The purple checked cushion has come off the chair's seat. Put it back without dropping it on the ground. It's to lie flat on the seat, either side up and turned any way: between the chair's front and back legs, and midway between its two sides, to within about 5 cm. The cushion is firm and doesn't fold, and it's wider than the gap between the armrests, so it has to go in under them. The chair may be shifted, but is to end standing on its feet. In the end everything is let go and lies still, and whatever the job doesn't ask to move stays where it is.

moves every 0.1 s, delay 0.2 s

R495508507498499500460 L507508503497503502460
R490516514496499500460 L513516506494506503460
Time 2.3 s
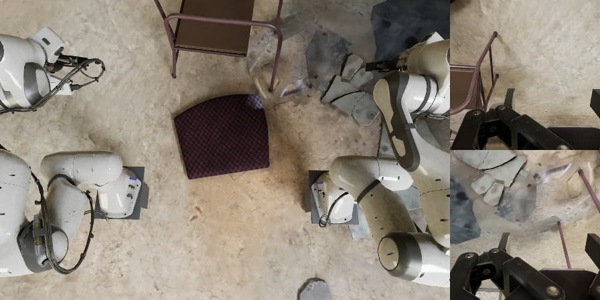C574 R631705383502588547400501503088e613660235 L367702390500587550400498505089e377662239

R481530525493498500460 L525530510489512506460
R474541536491498500460 L535541514486516509460
R468549541490498500460 L541550515484518511460
R466554542489498500460 L543554515483520512460
R466555541490498500460 L543557514484521513460
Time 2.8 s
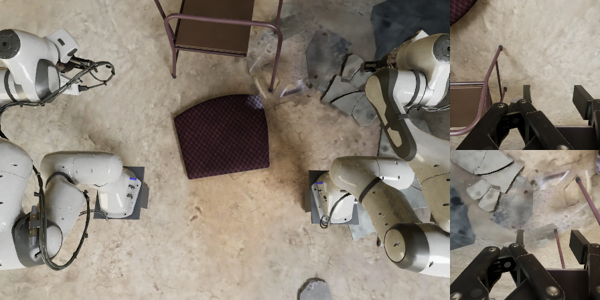C574 R627713388502591542400502499053e615654242 L374711391501591541401493516050e375656245

R466553540491499500460 L542559513485521513467
R465553538492499500469 L542561510487521513477
R465553536493499499478 L542562507487522513487
R464555534494500499487 L541564503488522513500
R464556533494500499500 L540565499489522513500
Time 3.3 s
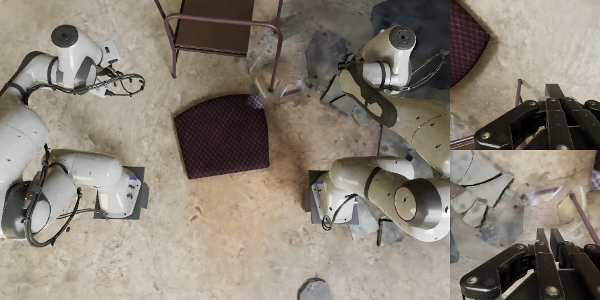C574 R615735400502595531400503495008e616640266 L391733393494597523410485542001e373644263

R464557531495500498500 L539566495490522512500
R465558530495500497500 L538567492490522512500
R465559529496500496500 L537568488491522511500
R466559529497500496500 L537568485491522511500
R468560528498500496500 L536568481492522510500
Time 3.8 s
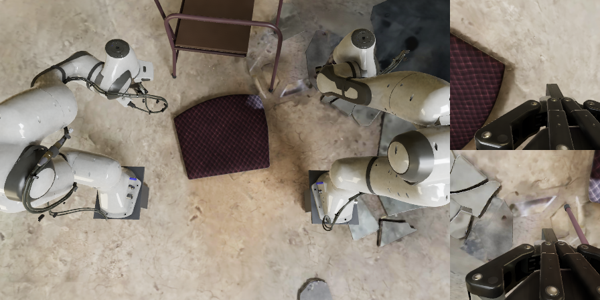C574 R601759409504597523400506493000e613635295 L407760389482598511431479569000e379636288

R469561527498500496500 L536568478493521509500
R469563525499500495500 L534567475494521507500
R468563524500500495500 L533567472494521506500
R466565522502500495500 L531567468494521505500
R465565521502500495500 L531567465494521505500
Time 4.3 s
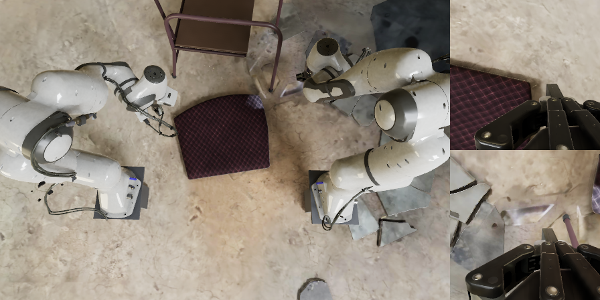C574 R591779414511597520401513490000e611639320 L417783380473596509454479586000e387636308

R467566519503500495500 L530566463494521504500
R468566518504500494500 L530566462494521504500
R469567517506499494500 L529566461493522504500
R469567516507499493500 L527567461493522503500
R470567514508498493500 L524567460494522503500
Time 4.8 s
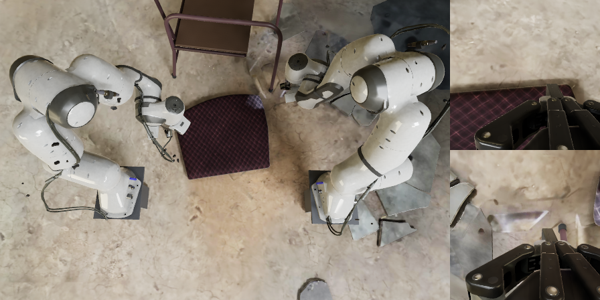C574 R579803417518596521403521489000e603652342 L425806365468594510482483597000e397644331

R470567514509497493500 L522568458494521503500
R472568513510496494500 L519567455494521502500
R472568512510496494500 L517566454494522502500
R476562511510496495500 L512558458495519501500
R478555510509496496500 L509551462495517501500
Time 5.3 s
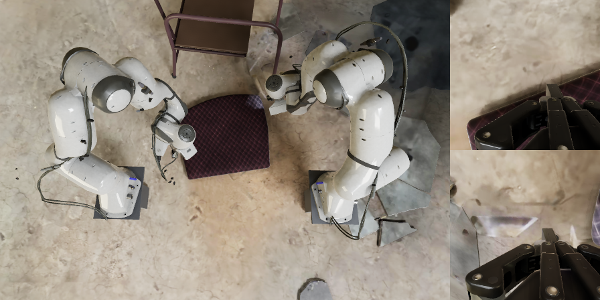C574 R569827417527592529406531487000e585669354 L431829347467594512512492599000e413660347

R484542511508497498500 L505539473497513500500
R488530512507497498500 L503530481498510500500
R493516513506498499500 L503518492500506499500
R496506513504499500500 L503510499501503499500
R498500511504500500500 L504504504
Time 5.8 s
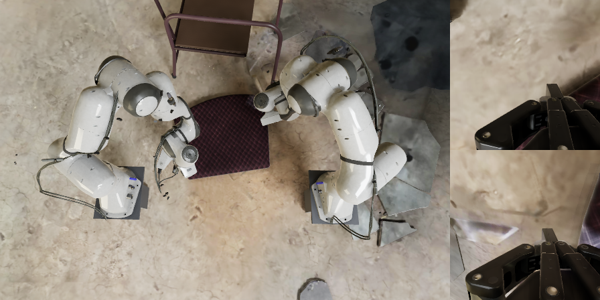C574 R563846417529588536408537485000e572686356 L431845332467594512531499595000e426676352

R499497510503500500500 L503501506
R499497508 L503499505
R499497507 L502499504
R500498505 L502499503
R500499503 L502499502
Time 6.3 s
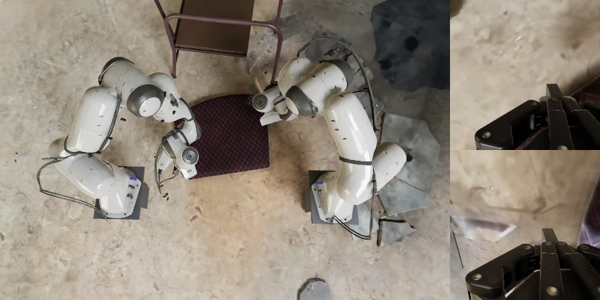C574 R562847419529588538408537485000e571688356 L432847332467594512532499595000e428678352

L502499501
hold
hold
hold
L499498501
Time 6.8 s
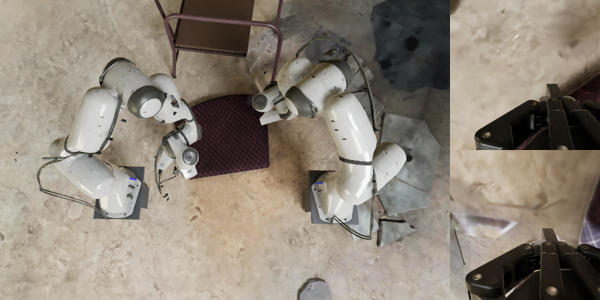C574 R562846420529587540408538486000e570688356 L432847333468594513532498595000e429678352

L499498501
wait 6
L499499499
L499499498
hold
hold
hold
hold
hold
R500507499 L500508499
R500515499 L499516498
R499526499 L498527497
R498534499 L498538496
R495537500 L502544496
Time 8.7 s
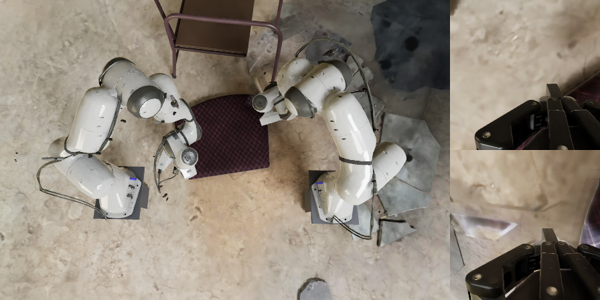C574 R562848419530587540409538486000e570690357 L432847333468594514533497594000e429679352

R491536500 L505547496
R484528499 L512540498
R478519498 L517533500
R476511504500497501500 L522524496
R478505510500495501500 L525517490501500499500
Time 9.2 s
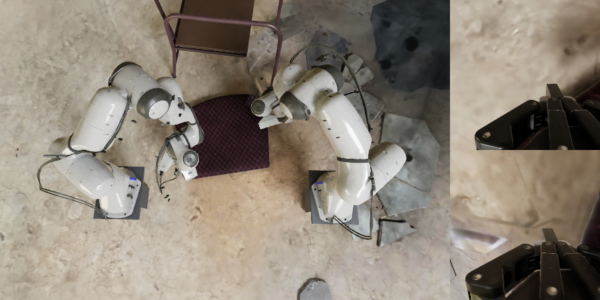C574 R561859419530587539409538485000e568700358 L433856333468594514533497595000e432687354

R475503518500491501500 L529513480502500499500
R472503525500487501500 L531512473503500499500
R467504531499483501500 L538512468505501498500
R464506534498480501500 L546512466506501498500
R462507535498478502500 L552512466507501497500
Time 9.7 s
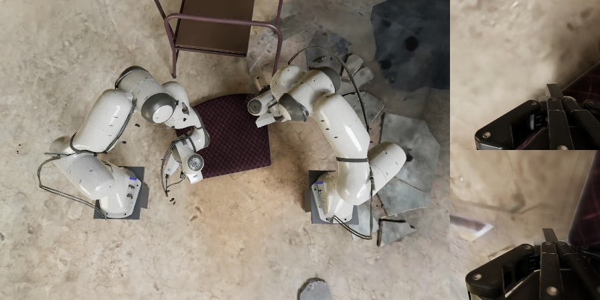C574 R554859426527586544411539477000e567703359 L442858327472595515534495594000e437690350

R460509535498478502500 L555512468507500497500
R458510532498477502500 L557513471507500497500
R456510530497477502500 L557513474507500497500
R452510527497477502500 L557514477507500497500
R450510524497477503500 L557514480507499497500
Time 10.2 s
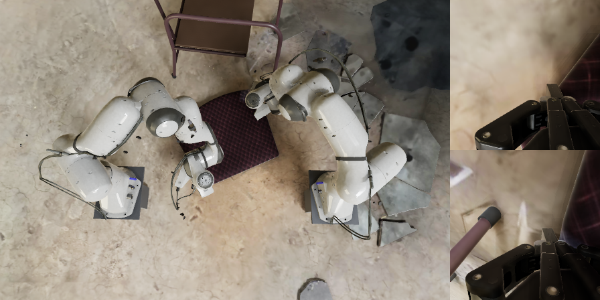C574 R543859439516586549420540455000e569709361 L460858315479595523537486592000e445692341

R447511521497477503500 L558515483507499497500
R446511518497478503500 L558515485507499497500
R444511514497478503500 L558515488507499497500
R443511511497478503500 L558515491507499497500
R441511508497478504500 L558515494507499498500
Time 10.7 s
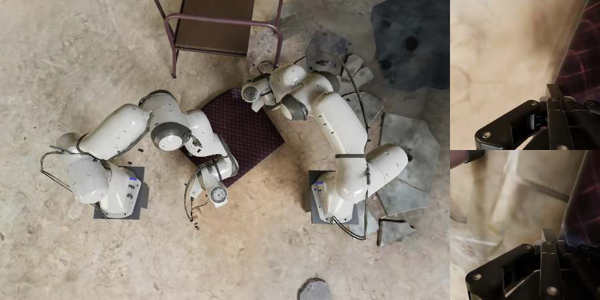C574 R530859448504586551434541437000e572717364 L479858308486594530538477590000e450695332

R441511505497478504500 L557516497507499498500
R441511502497477504500 L556517500506499499500
R441511499497477504500 L555518503506499499500
R446511497497480504500 L549518505506499500500
R452511495498482504500 L543519507505499501500
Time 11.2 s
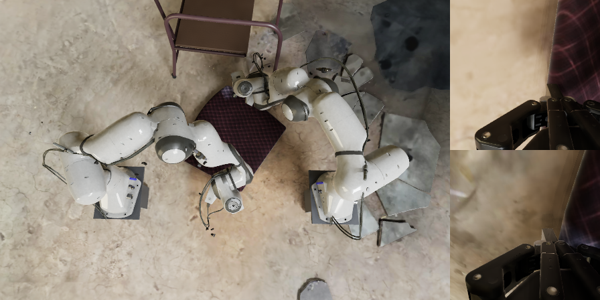C574 R512859453491587549454540421000e576727365 L502857305495593537537467587000e454700324

R462511494498486503500 L531519507504499502500
R470511494499489502500 L522520507503498502500
R485509497498493501500 L506516500503498503500
R498508500498497501500 L493513493503499503500
R515507498497500499500 L474507491507500501540
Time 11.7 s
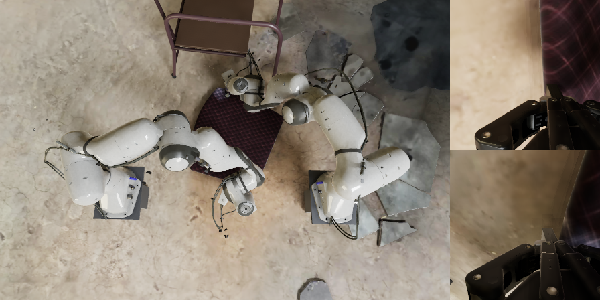C574 R498859453480587546470539413000e578737363 L518857306500591541535461585000e457705319

R528506497497502498500 L459502491511501497540
R542505493496504496500 L443497498517503493540
R553504488496505495500e500457511 L435490506520504490540
R559503482495506494500e497449510 L433485514522505488540
R563502476495507493500 L434482520522505486540
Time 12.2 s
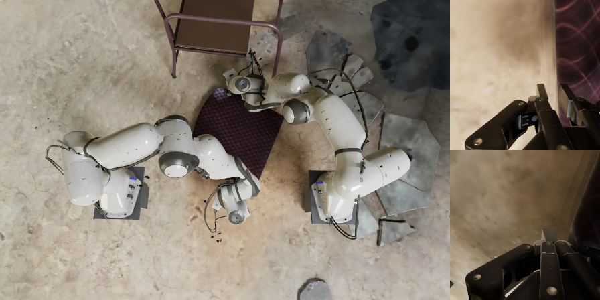C574 R502860455481587546469539413000e579737364 L509859302506587549535452581028e458703313

R562501470494508492500 L437482525521505486540
R560499466494507492500 L439483528521505485537
R554497465495507493500 L449487532519505487527
R549497464495506494500 L458491534517505488517
R540497467495505495500 L475496532512503492507
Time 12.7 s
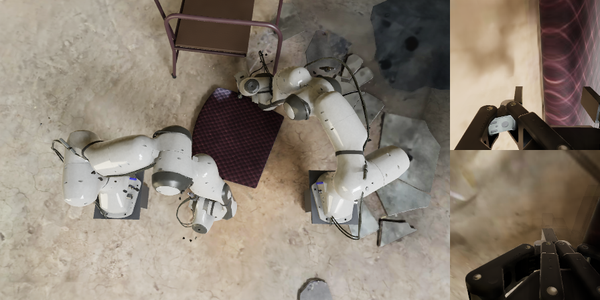C574 R521861451490589545465539415000e578725366 L487855309524569568529428563077e457697301

R533497469495504496500 L488501530508502494500
R523498474496503497500 L495504521504501497500
R515498479497502498500 L497506513
R510498482497501499500 L496506506
R506498485 L495507502
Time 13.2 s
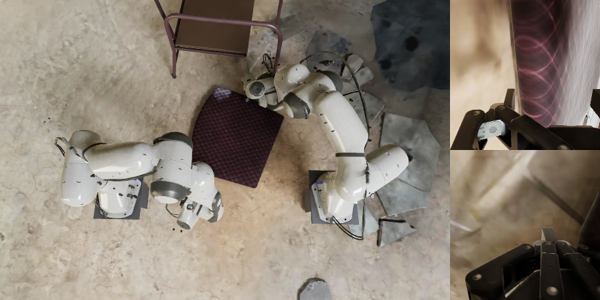C574 R531861445496590543463539416000e575717365 L480852319533558574524419553089e457697295

R504497487 L494507502
R504497488 L494507502
R503496490 L495507502
R501497492 L496506502
R500498495 L498504501
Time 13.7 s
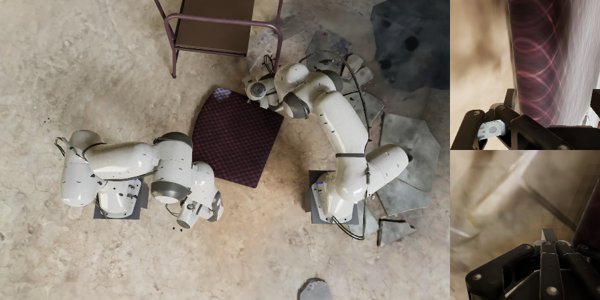C574 R533861443497591542462538415000e574716365 L480853320534558574524419553089e457697296

R499499498 L501502500
L503501499
R499500503 L503500499
R499500504 L502500499
R499500504
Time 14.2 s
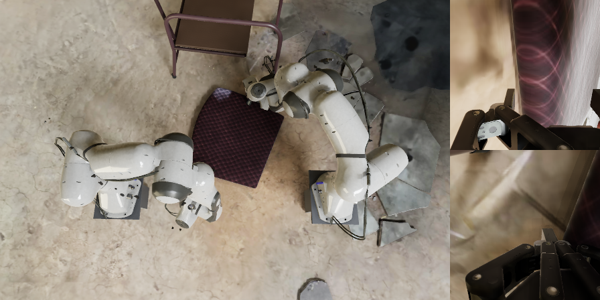C574 R533860440497591540462537415000e574714364 L479854321534557575524418552089e458699296

R499500504
R499500504
R499500504
R499500504
R499500504
R499500504
R499501503
R500502502
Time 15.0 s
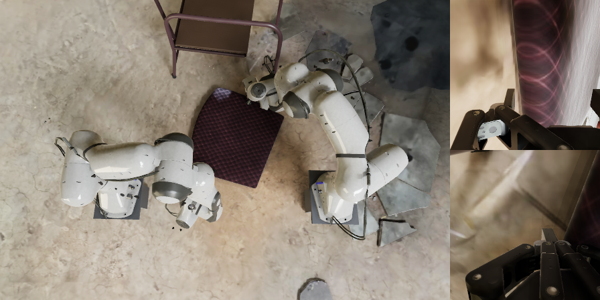C574 R533860440497591541462537415000e574714364 L479854320534557575524418552089e458699296

R500502501
R501502501
R500502500
R504502499 L504502503500502501500
R508502498500502500500 L507505506500503501500
R513502496 L510506508500505500500
R516501493500503500500 L510508511500505500500
R517501490 L507510509500504501500
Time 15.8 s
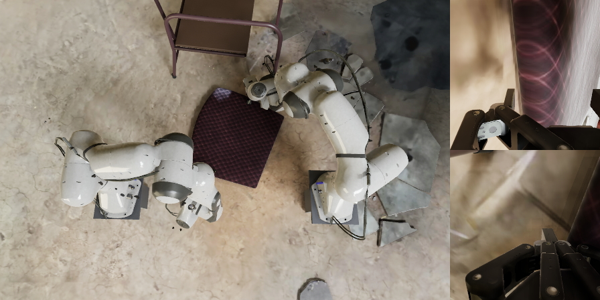C574 R534860441498591541461537416000e574714364 L480854320535557574524418552089e458699296

R517499488500503499500 L504512506
R514498488 L502512504
R512497488 L502511503
R508498488 L502510503
R505498489 L502509503
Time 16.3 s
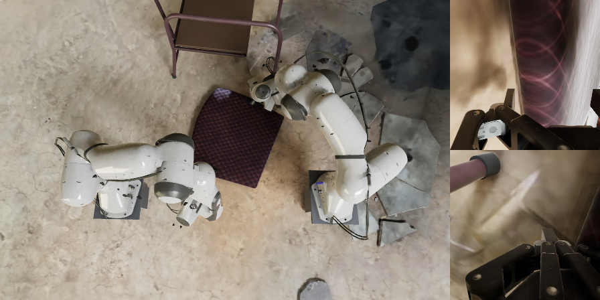C574 R540861440499591542458538417000e572714363 L482857322537557573526418550089e458702296

R501500487 L502508503
R499501485 L501508503
R497502481 L501507503
R494502476 L501507503
R492502473 L502508503
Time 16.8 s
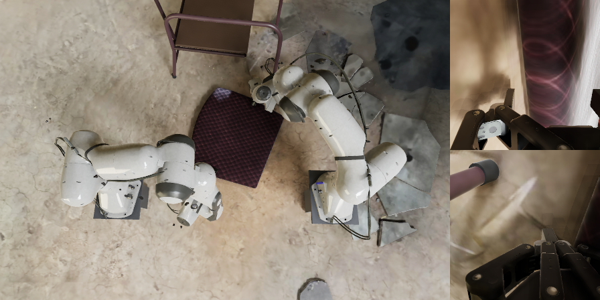C574 R541861439499591543458538418000e570714362 L482859322537557573526418551089e459704296

R490502469 L502509504
R489503465497500500500 L502510503
R487503462496500500500 L502511503
R487503459496500501500 L502511503
R486503456496500501500 L502511503
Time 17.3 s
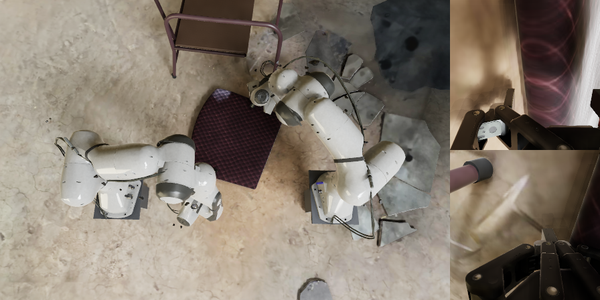C574 R539860436500590544458540419000e566713359 L482859322537557573526418551089e459704296

R486504455496500500500 L502510503
R487504455496500500500 L502510503
R489505458496500500500 L501503502504501498500
R491506460496500500500 L501497501508501496500
R492507462496501499500 L499489498514501493500
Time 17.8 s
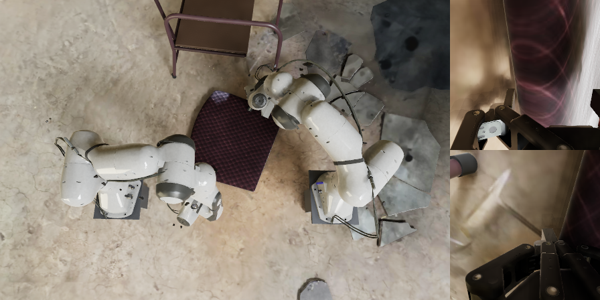C574 R535860431499590544458540419000e562712356 L482859322537557573526418550089e459705295

R492507460495500500500 L498481497519500491500
R490506458496500500500 L498475498521499489500
R489506456496500500500 L501471500521499489500
R489506455496500499500 L503471505520499489500
R488506455495500499500 L505471510519498489500
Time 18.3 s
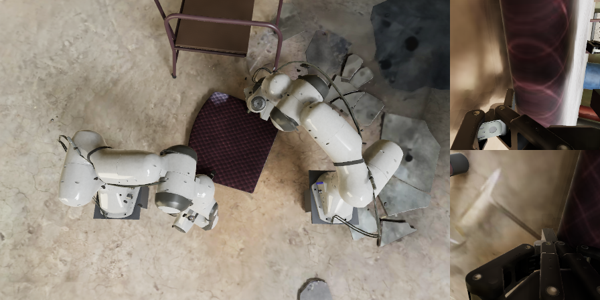C574 R534860428499589545458540419000e560711354 L481855320543541580521409536089e459710288

R488505456495500500500e493488491 L505475514515497491500
R489506457495501500500e494489492 L506478517513497492500
R490506460495501500500 L505482517510497494500
R492505463495500500500 L504484516508497494500
R493506465495500500500 L503486513506498495460
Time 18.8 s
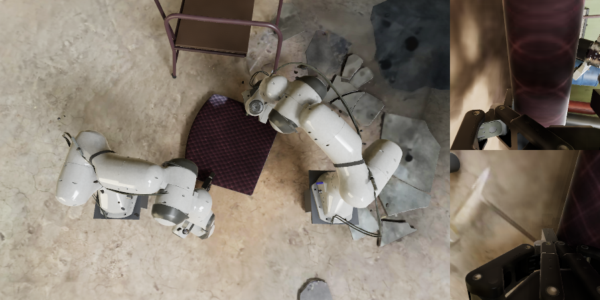C574 R532860424500589545458541419000e559710352 L481849319546523586512403520089e457715280

R493506466495500500500 L502488510505498496460
R494506467495500500500 L502489509504498497460
R494506467496500500500 L502489509504498497460
R494506468496500500500 L502489509504498497460
R493505469496500500500 L502490509503499497460
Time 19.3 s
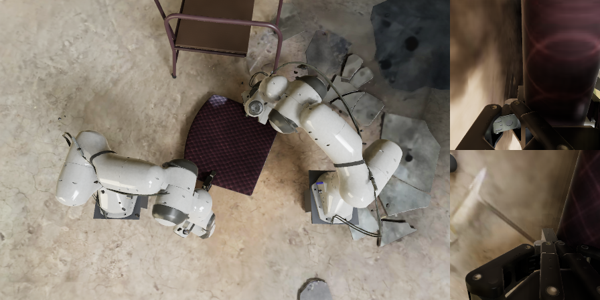C574 R532860423500589545458541419000e558709352 L482848320546520587510402517061e457716280

R493504471496499500500 L502490511503499497460
R493503472496499500500 L503490511503499497460
R493503472496499500500 L503491511503499497460
R493503472496499500500 L503491511503499497490
R493503472496499500500 L503491511503499498490
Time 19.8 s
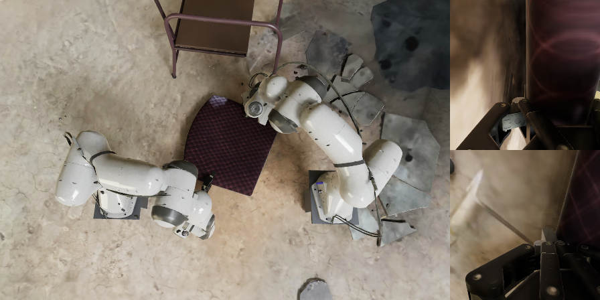C574 R532860422500590544457540419000e558709352 L482847320546519587510402516052e457716278

R493503472496499500500 L503491511503498498490
R493503472496499500500 L503491511503498498490
R493503472496499500500 L503491511503498498490
R493503472496499500500 L503491511503499498490
R493503472496499500500 L503491511503499498490
R493503472496499500500 L502491511503499498490
R493503472496499500500 L502492511503499498490
R493503472496499500500 L502492511503499498490
R493503472496499500500 L502492511503499498490
R493503472496499500500 L502492511503499498490
R493503472496499500500 L502492511503499498490
R493503472496499500500 L502492511503499498490
R493503472496499500500 L502492511503499498490
R493503472496499500500 L502492511503499498490
R501494475496501501500 L502492511503499498490
R508485479495503501500 L502492511503499498490
R526473482495506500500 L502492511502499498490
R542462485494509500500 L502492510502499498490
R557456486493511499500 L502493509502499498490
R567454489494512498500 L501494505
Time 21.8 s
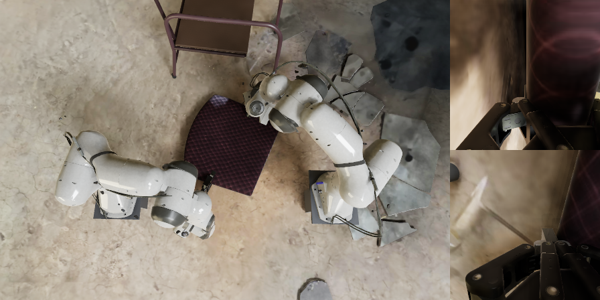C574 R537857421502590543454539420000e560705352 L482847321546517587509402515052e457716278

R572454490494512498500e530442507 L500495501
R572456488495513498500e533443507 L500496498
R571456486495512498540 L499496498
R569454485495511498540 L499496498
R567454484496510498540 L499487498502498499490
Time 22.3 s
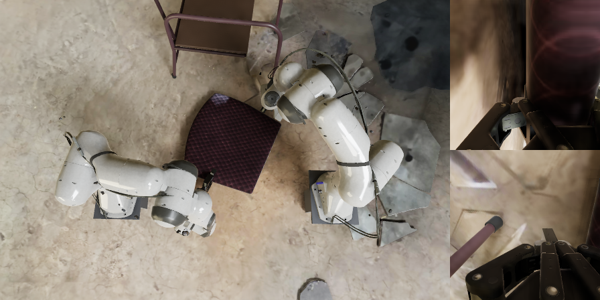C574 R559846421510592538444537426001e565693354 L483846323546516588508401514052e457716278

R565454483496510498540 L499479498503496499490
R565455482496510498540 L500464501505494499490
R565456481497510498540e534451492 L500451503506492498490
R563457480497511498540e537450491 L499437512508490499490
R561457478497511499540 L497429519509488499490
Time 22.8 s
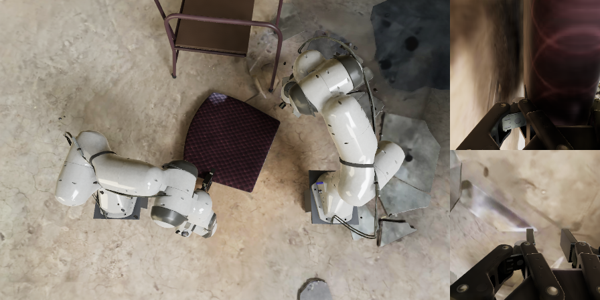C574 R586833420518593533434536434041e574681354 L482842323541513590505401512052e457714278

R564455479498511499534 L494425526509488500490
R565454478499511499525 L492425532508488501490
R556458478499510499517 L492423530506491502490
R547463478499509500508 L493422526504493502490
R534471479499507500500 L495419519503496502490
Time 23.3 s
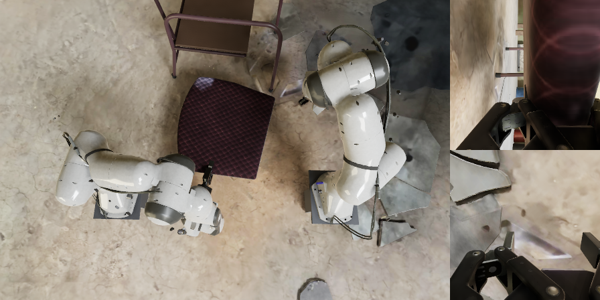C574 R611821416525593528426537444084e584669353 L481819330527501596498400501052e455700280

R525477481499505500500 L497416513502498502490
R514484485499503500500 L498414509
R506489488 L498414506501500503490
R502492490 L498421504
R500493491 L498429503
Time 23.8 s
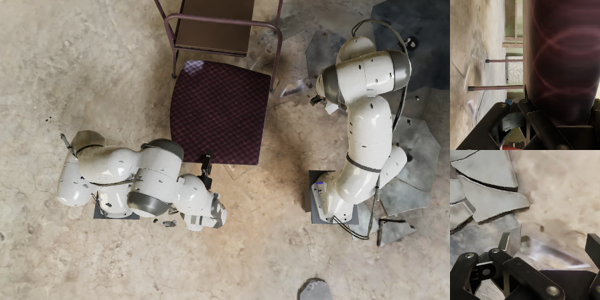C574 R623813412527593526422537450088e591661349 L480793336520496598497400497052e449679285

R500494492 L498443503
R499494493 L499455503
R499495495 L500471502
R499497497 L501483502
L502491501
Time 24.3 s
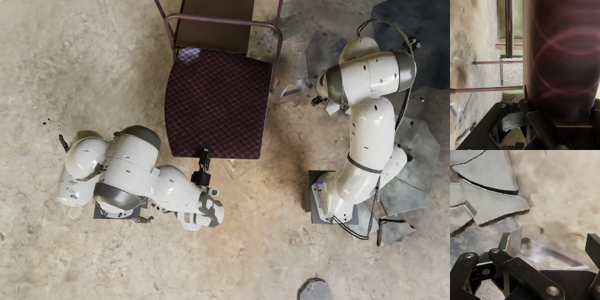C574 R623812410528593525422537450088e593659348 L479772337519495598498400496052e437661288

L503494501
R500502501 L505495501
R500502501 L505495501
R500502501 L506495501
R500502501 L505496500
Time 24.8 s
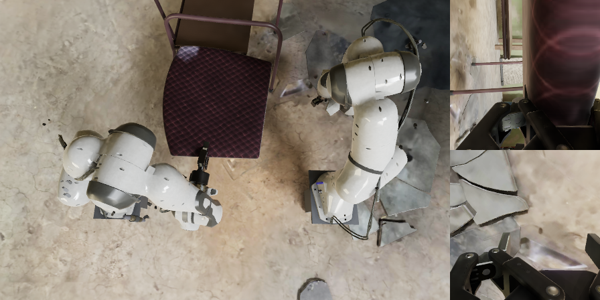C574 R623811409527593525422537450088e594657347 L478770337519496598499400496052e435659288

R500502502 L504498500
R500502502 L503500500
R500502502 L502502500
R501502502 L502502500
R501502502 L501502500
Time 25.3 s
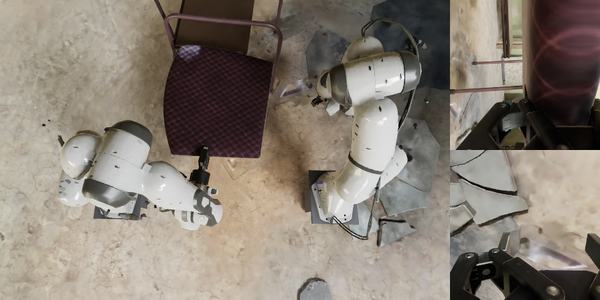C574 R623811409527593525422537450088e594657347 L479769337520497598500400497052e433657289

R501502502
R501502502
R500501502
hold
hold
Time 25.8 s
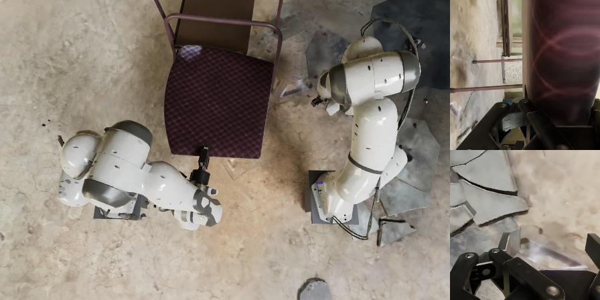C574 R623811410528593525422537449088e594658347 L479769337521497598500400497052e433657289

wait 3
L501502507
L502502515500498499490
L504503528
L504503539501496499490
L505504551501496500490
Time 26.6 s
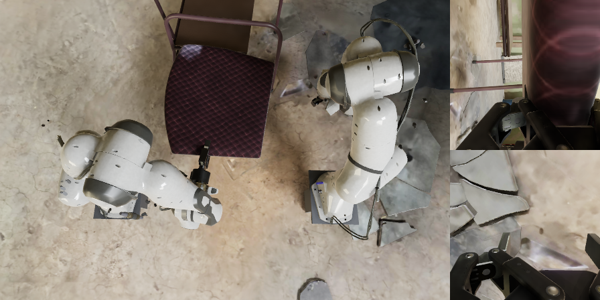C574 R623811410528593525422537450088e594658347 L480769339521497598500400497052e434657290

L505504557501496500490
L507504561
L507504561
L508503561
L508503560
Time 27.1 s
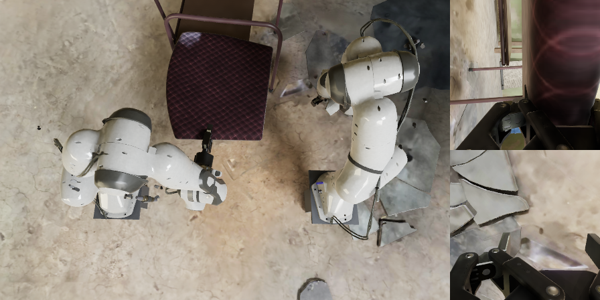C574 R623811410528593525422537450088e594658347 L482770359518496598500400496052e435658298

L509502559
L509502560
L510502560
L510502561
L510503561
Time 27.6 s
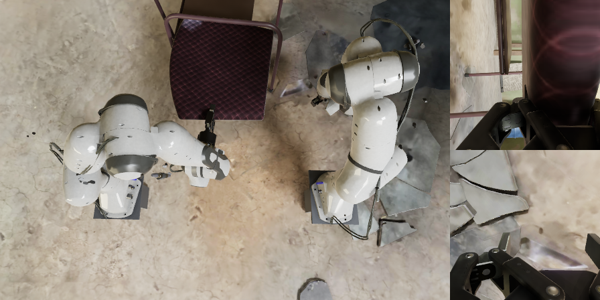C574 R623811410528593525422537449088e594658347 L484770382517496598500400496052e436659308

L510503562
L511503562
L511503563
L512503563
L512503564
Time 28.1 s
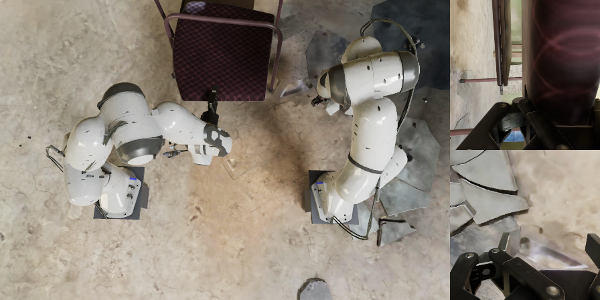C574 R623811410528593525422537449088e594658347 L487771404517496598499400496052e437662317

L512504564
L513504565
L513504565
L513504566
L514504566
